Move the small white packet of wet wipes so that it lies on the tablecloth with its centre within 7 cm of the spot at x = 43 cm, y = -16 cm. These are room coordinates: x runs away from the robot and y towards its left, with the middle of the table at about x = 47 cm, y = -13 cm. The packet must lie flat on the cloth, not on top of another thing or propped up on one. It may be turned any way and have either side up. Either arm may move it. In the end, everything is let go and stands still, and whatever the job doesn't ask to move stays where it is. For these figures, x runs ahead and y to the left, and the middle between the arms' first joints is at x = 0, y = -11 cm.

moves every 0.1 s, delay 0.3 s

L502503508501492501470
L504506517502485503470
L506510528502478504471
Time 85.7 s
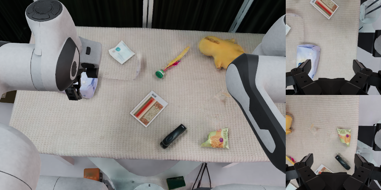C567 R578687328501600498497498400085e572601212 L454686335502600499495499400085e447601217

L507515536502475505486
L508519543501474505500
L508521547500474505500
L509522549500473504500
L508522549500473504500
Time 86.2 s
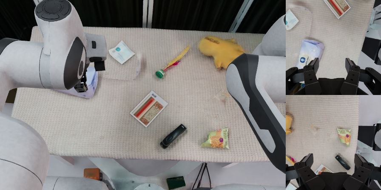C567 R578687328501600498497498400085e572601212 L456687341498600504515504401055e449599221

L507522549500473505500
L506522549501474506500
L506523549501474506500
L507523548501474505500
L507524548501474505500
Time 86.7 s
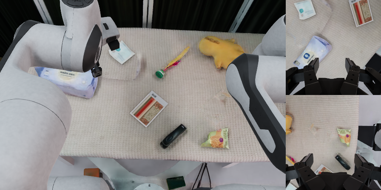C567 R578687328501600498497498400085e572601212 L460693356492600504547508412055e454594239

L506525548502474505500
L507527548502474505500
L507528547502474505500
L508529547502474504500
L508530546502474504500
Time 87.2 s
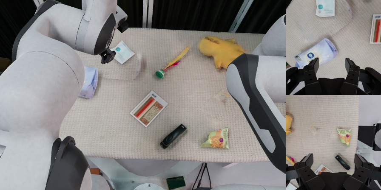C567 R578687328501600498497498400085e572601212 L463700370484599503573514433055e454594259

L508531545502474505500
L508532543501474505500
L509534540501474505500
L509534539501474505500
L508536538501474506500
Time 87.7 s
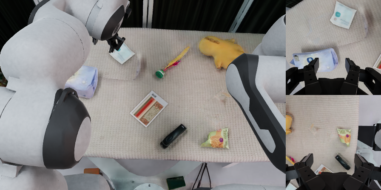C567 R578687328501600498497498400085e572601212 L465709385478598502590521461055e452598278

L506537537501474506500
L505539534501474507500
L504538531501476507500
L502531524500481506500
L501527520500483505500
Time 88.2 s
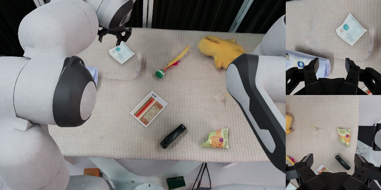C567 R578687328501600498497498400085e572601212 L469721397475597496597525493055e452606296

L499522516501485505500
L499519514501486505500
L499516511501488505500
L499513509500491505500
L499512507500491505500
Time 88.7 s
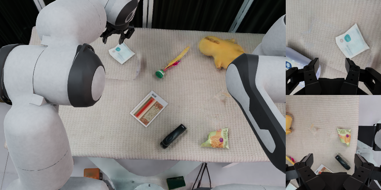C567 R578687328501600498497498400085e572601212 L470731404473596491594529516055e455616308

L499511506500491504500
L499512506500490504500
L499513506500489504500
L499513505500489504500
L500511504500492504500
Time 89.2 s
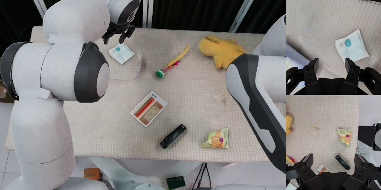C567 R578687328501600498497498400085e572601212 L471735406471595489591531528055e456619311

L500508503499495503500
L500506502499497502500
L500504502499497502500
L500503501499498502500
L500503501
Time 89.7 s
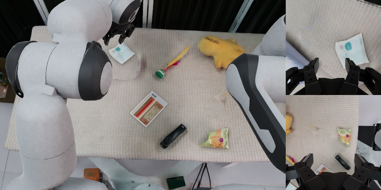C567 R578687328501600498497498400085e572601212 L470737407470595488588533536055e457622313

L500504501
L501504501
L500503501
hold
hold
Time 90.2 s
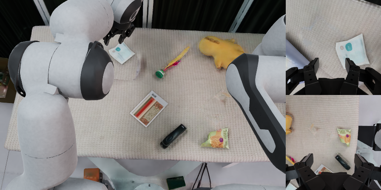C567 R578687328501600498497498400085e572601212 L470738407469594486586534537055e458623314

L499498499
L500498499
L500498498
L500498498
L500498498
L500498498
L500498498
L501508498
L502518497
L502532497
L502545497
L502549499
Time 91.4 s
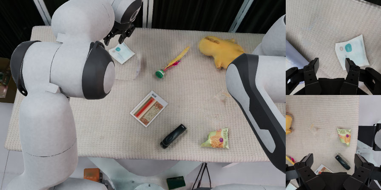C567 R578687328501600498497498400085e572601212 L470739408468594486586535537055e458624315

L501547500
L501539502
L500531503
L500525504
L500522504503501501500
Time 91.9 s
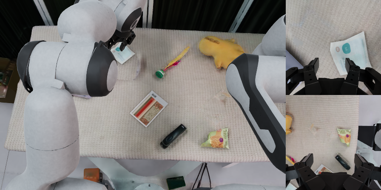C567 R578687328501600498497498400085e572601212 L471751406469594484586535537055e459629318

L501521501503502501500
L502523498503504500500
L503522491503510500500
L505520483502516500500
L506516475501522500500
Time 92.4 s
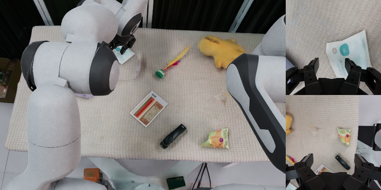C567 R578687328501600498497498400085e572601212 L471756405469594484586535537055e460631320

L507509469501526500500
L506502465501528500500
L504497463501528499500
L502496460500528499500
L500497459500529499500
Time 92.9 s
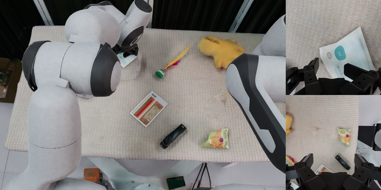C567 R578687328501600498497498400085e572601212 L473763402466594492591535521055e461630319

L498497460500529499500
L498497460500530499500
L496497460499530499500
L494497460499529499500
L493497460499529499500
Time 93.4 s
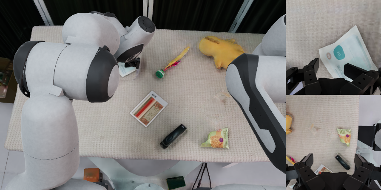C567 R578687328501600498497498400085e572601212 L475762391465594504593535491055e461622313

L493497461500528499500
L494497469499521499500
L495497471499519499500
L496497474499518499500
L497498476500518499500
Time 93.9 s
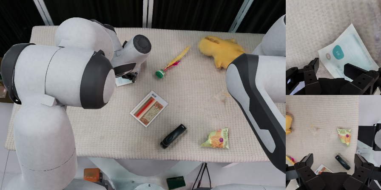C567 R578687328501600498497498400085e572601212 L473762381468594514586535462055e459615307

L498498477499516499500
L499498478499514499500
L499497480499513499500
L499497481500513499500
L499497480499512499500
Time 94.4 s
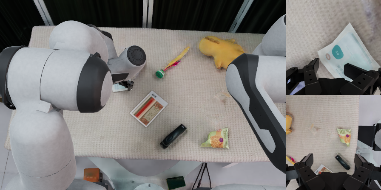C567 R578687328501600498497498400085e572601212 L471762376471594519578535448055e458612304

L499497481499511498500
L500497484499508498500
L501497487499506498500
L502497489499505499500
L502498489500505499500
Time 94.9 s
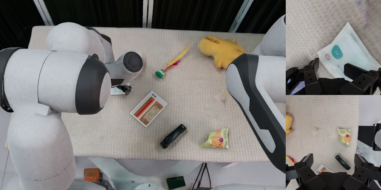C567 R578687328501600498497498400085e572601212 L470762372473594522572535440055e457611302

L502498490500505499500
L502498490500503499500
L501498493
L501498496
hold
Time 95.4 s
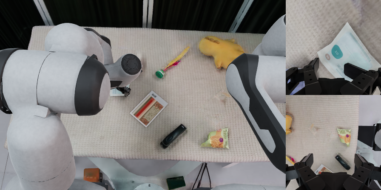C567 R578687328501600498497498400085e572601212 L470762371474594523570535437055e457610301

hold
L500501502
L500502502
L500502502
L500502502
